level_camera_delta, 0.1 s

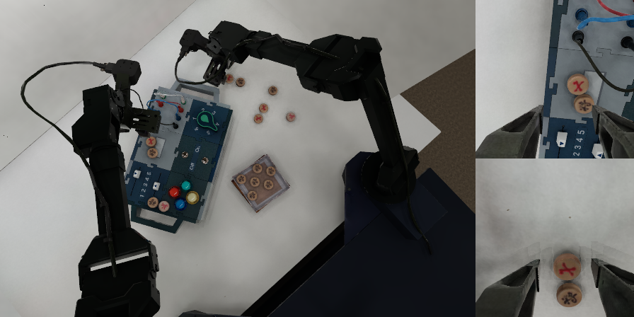R -37 871 394, -1 100 2, 41 -2 91, 42. L -238 740 191, 0 100 -1, 99 -1 -16, 41. Camera 904, 0 99 17, 100 0 0

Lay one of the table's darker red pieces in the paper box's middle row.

R510515497497501497499 L500500500500500500501
